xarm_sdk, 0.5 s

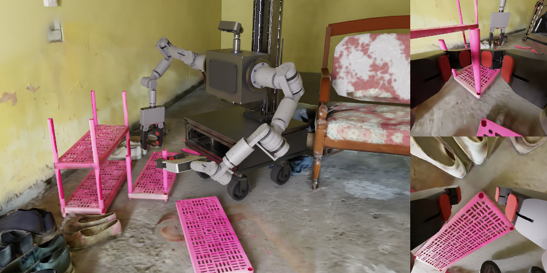R 222 -658 96, 5 -5 -100, -99 -11 -4, 106. L 421 -59 252, 0 -96 -27, -100 2 -8, 3. Camera 1239 1547 1042, -52 -78 -34, -83 56 0
right.set_servo_cartesian([221.9, -657.6, 95.9, -177.5, -3.0, -83.7])
right.set_gripper_position(850)
left.set_servo_cartesian([420.5, -58.8, 251.9, -162.4, -73.8, -108.3])
left.set_gripper_position(21)

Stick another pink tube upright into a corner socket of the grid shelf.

right.set_gripper_position(849)
left.set_servo_cartesian([421.9, -61.6, 248.2, -162.5, -73.8, -108.1])
left.set_gripper_position(0)
